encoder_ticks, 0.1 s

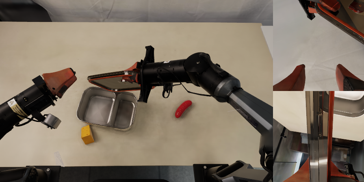R joints 26 86 -56 70 42 72, 283 -10 241, 26 80 -55, -96 16 -22, 10. L joints 10 56 -21 75 -60 49, 245 140 302, 66 -75 -5, 19 24 -95, 40. Camera -16 -34 738, 45 0 -90, -1 -100 0
2349,3030,1415,2846,2528,2866,10,2165,2689,1804,2898,1365,2608,40

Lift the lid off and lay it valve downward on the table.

2308,3047,1384,2893,2598,2872,0,2169,2703,1793,2902,1346,2614,40
